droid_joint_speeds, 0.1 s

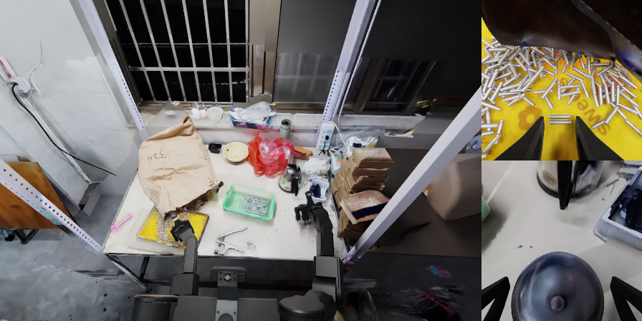R joints -29 26 2 -69 -27 22 58, 579 -341 89, 65 18 -74, 27 -96 0, 99. L joints 14 1 3 83 -7 37 -54, 482 324 22, 54 46 -71, 65 -76 0, 29. Camera -109 -54 1225, 67 4 -74, 5 -100 -2

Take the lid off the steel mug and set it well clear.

[-0.01, 0.00, 0.00, 0.01, 0.00, 0.00, 0.01, 0.06, 0.01, 0.01, 0.02, -0.09, 0.06, 0.00, 0.06, 0.70]
